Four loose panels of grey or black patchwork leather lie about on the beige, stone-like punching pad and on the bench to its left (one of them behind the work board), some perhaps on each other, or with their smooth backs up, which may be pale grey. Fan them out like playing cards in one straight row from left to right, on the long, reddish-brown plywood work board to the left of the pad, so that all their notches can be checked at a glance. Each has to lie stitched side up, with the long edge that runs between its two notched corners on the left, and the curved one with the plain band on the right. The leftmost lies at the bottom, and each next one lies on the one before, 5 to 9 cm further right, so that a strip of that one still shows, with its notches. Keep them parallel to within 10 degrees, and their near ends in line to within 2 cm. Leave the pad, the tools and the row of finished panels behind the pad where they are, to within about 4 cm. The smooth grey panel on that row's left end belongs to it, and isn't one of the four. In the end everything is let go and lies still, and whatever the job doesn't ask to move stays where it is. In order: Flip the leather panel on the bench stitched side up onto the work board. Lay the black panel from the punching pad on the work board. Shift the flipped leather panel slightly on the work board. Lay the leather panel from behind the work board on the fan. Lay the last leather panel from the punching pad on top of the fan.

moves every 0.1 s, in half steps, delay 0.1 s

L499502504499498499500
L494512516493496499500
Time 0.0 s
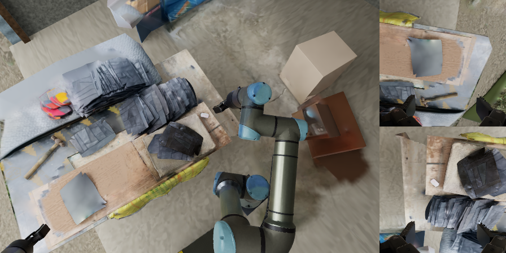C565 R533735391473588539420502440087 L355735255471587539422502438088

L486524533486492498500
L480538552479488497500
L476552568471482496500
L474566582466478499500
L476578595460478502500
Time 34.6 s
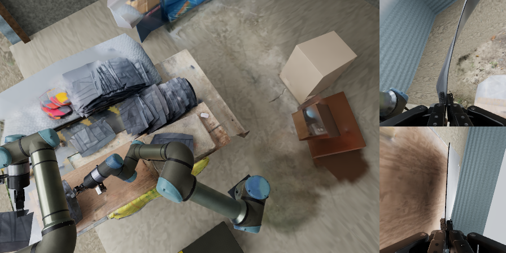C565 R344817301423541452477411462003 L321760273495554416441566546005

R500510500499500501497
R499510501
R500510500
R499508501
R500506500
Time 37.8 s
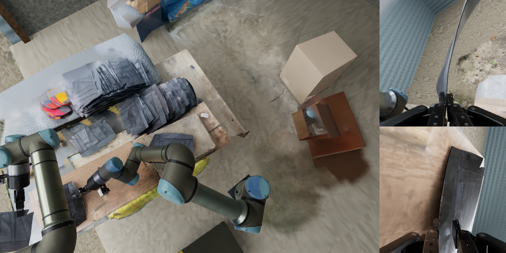C565 R348829303427556460461418457021 L321760273495554416441566546005

R522474512
R523440513
R516414509
R506428505
R503466503
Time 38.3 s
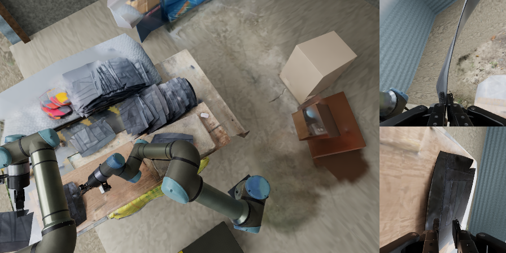C565 R352819305427556460461418457021 L321760273495554416441566546005

hold
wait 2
R505490524500502500500
R518472590500508497500
R542444682500518494500
R576416767498526490500
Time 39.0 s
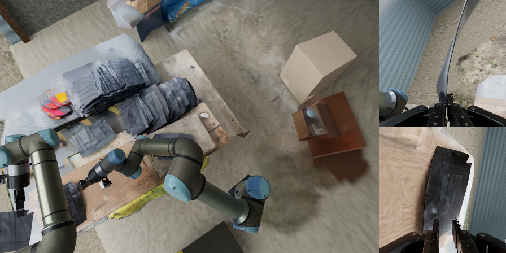C565 R354814315427556462459419458021 L321760273495554416441566546005

R560438693498520493500
R591426718498522493500
R635416750497528492500
R625422728497526492500
R650420712495528493500
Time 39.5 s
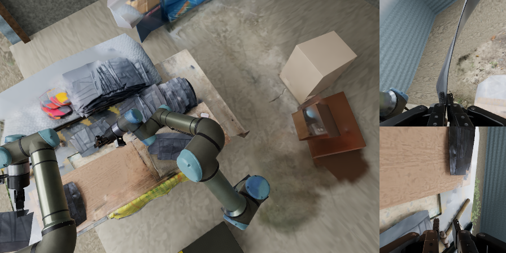C565 R376797369424561476447421469021 L321760273495554416441566546005

R685416709493530493500
R670422690494528495500
R670430652494524495500
R679436633493526496500
R663440621494522497500
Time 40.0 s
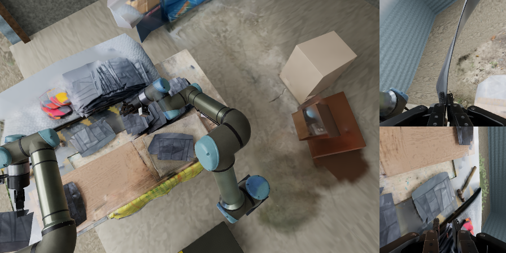C565 R411781408424564488438423484021 L321760273495554416441566546005

R634452582494520500500
R613464560496516499500
R618464561496518499500
R549482523499506499500
R512496505
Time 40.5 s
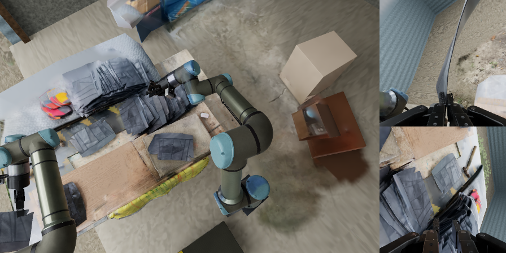C565 R441771427423564497436423497021 L321760273495554416441566546005

hold
hold
hold
L500470500
L500440500
L500446500
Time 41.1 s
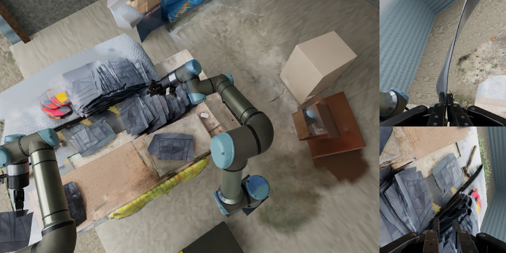C565 R442771427424564497436424497021 L321758273495554416441566546005

L500478500
hold
hold
L501508501503496503496
L509526505510484509496
L518552513521468519496
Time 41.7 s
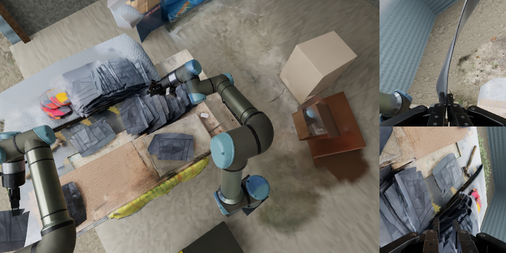C565 R442771427424564497436423497021 L321754273496555416439565546005

L528574523530450527496
L530590535537436531496
L532594545538426532496
L529592554540422531496
L527584560537422525496
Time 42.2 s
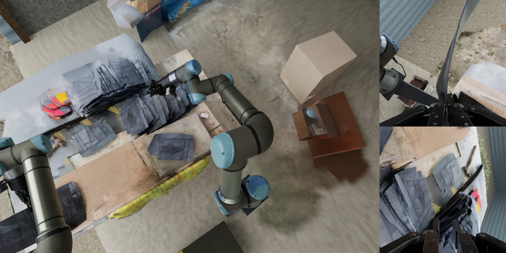C565 R442771427424564497436423497021 L327772280515574435412540525005

L520570561535428518496
L514552556529436513496
L511536545523450507496
L507520528514468505496
L505506513507486501496
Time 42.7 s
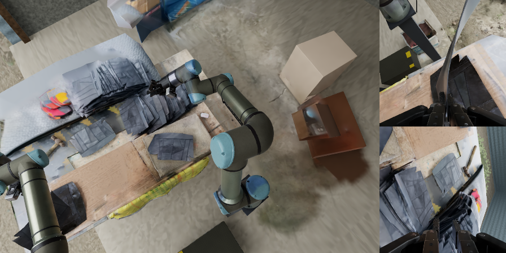C565 R442771427424564497436424497021 L331786292531589466405527486005

hold
hold
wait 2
L500500503501496501496
L502510515507482504496
L504520534516464504496
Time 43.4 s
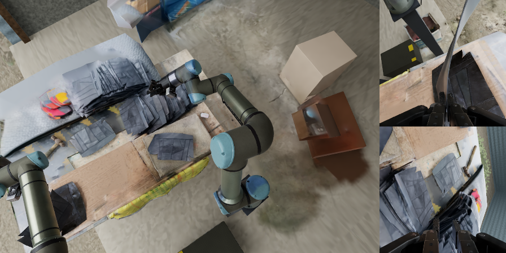C565 R442771427424564497436424497021 L331787294532590469406527481005

L508528548523448502496
L507526558527436497496
L509520562529430494496
L507508561529428489496
L510498555529432486496
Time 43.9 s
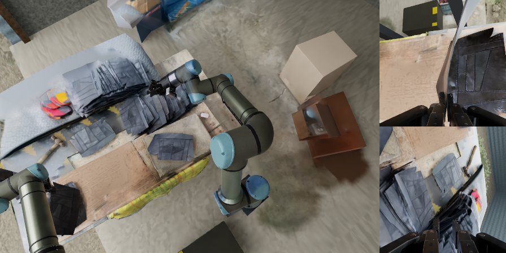C565 R442771427424564497436424497021 L333792305539592502422534448005

L508488545526438483496
L509482535525450482496
L507480522519462485496
L505486513512478490496
L502494504505490494496
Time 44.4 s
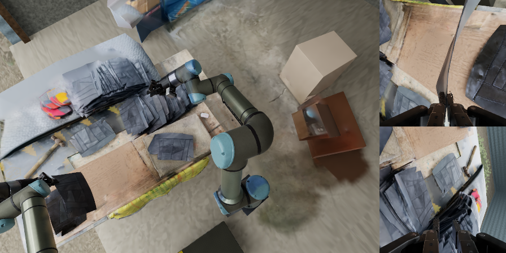C565 R442771427424564497436424497021 L335789314542583536453554430005

hold
hold
hold
hold
hold
hold
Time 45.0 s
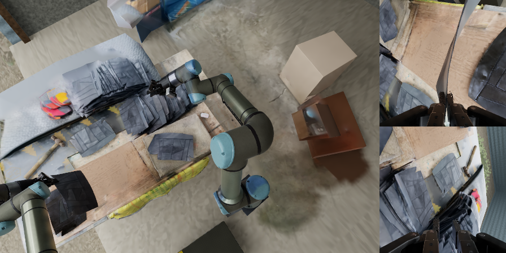C565 R442771427424564497436424497021 L335789314543582538456556430005

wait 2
L500512500
L499524499
L497532497497500500496
L497528497
L497526497
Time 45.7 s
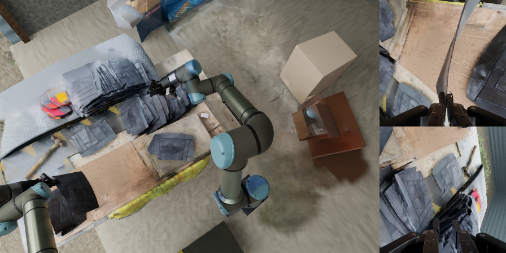C565 R442771427424564497436424497021 L334793314543582538456555429005

L499526499499502499496
L497526497
L497524497
L499518499
L499518499
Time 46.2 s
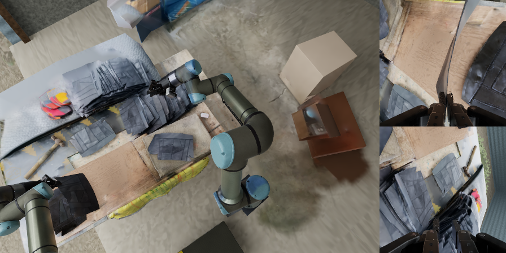C565 R442771427424564497436424497021 L334798313543582536455555429005

L499516499
L499516499499502499496
L499514499
L499512499
L497510500
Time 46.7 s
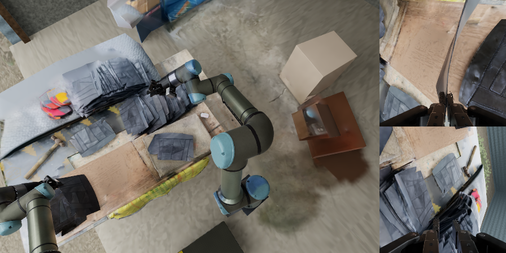C565 R442771427424564497436424497021 L334802313544582535455554429005

L499510499
L499510499
L499508499
L499506499
L499504499
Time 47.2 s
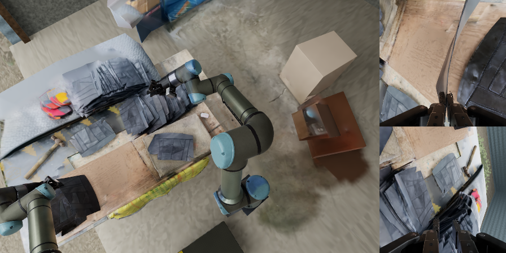C565 R442771427424564497436424497021 L334804313544582535455554429005

L500504500
L500506500
L500506500
L500506500
L500504500
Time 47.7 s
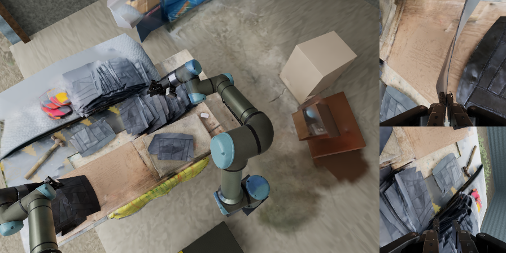C565 R442771427424564497436424497021 L333805313544582535455554429005

hold
L500504500
L500504500
L500506500
L500506500
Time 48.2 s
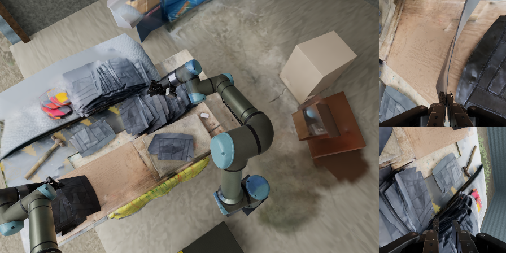C565 R442771427424564497436424497021 L333806313544582535455554429005

L500506500
L500504500
hold
hold
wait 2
L493510502496504496528
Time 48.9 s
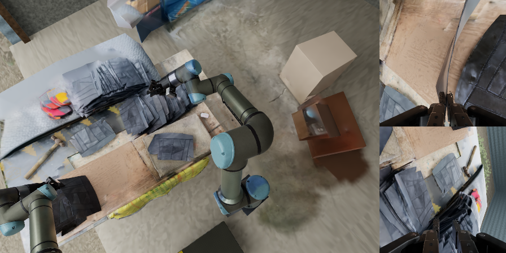C565 R442771427424564497436424497021 L333807313544582535455554429005

L487520502493506493528
L483524504491506492527
L484524496494504495515
L484524494494504495500
L484526488496506496500
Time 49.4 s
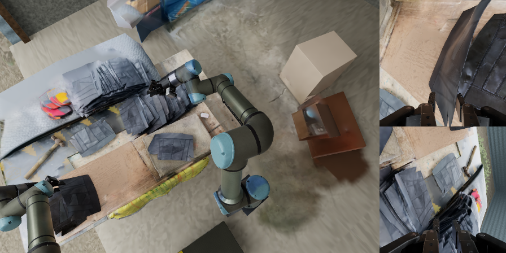C565 R442771427424564497436424497021 L331812313549582530455553428033

L483526489496506496500
L484526488496506496500
L484528491497504494500
L487528491497506494500
L490522493496504496500
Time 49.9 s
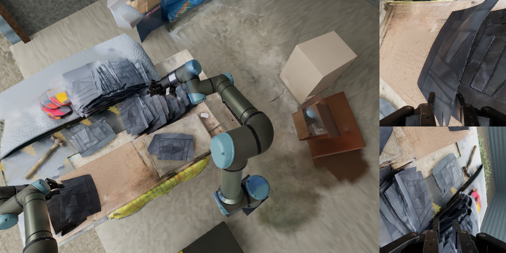C565 R442771427424564497436424497021 L328818310553581525454552428033

L490522493497506497500
L488524492497506497500
L490520493500506497500
L491518492500506500500
L492520488504508501500
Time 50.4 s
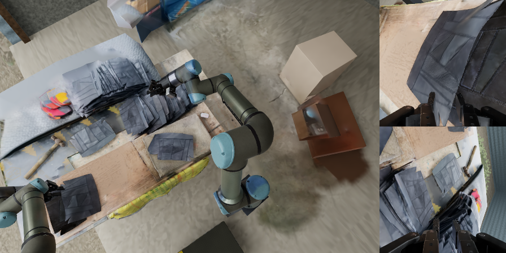C565 R442771427424564497436424497021 L326823309556580521452552429033

L492518490504506501500
L488508489504504501500
L483498489501504501500
L475490488
L473482491
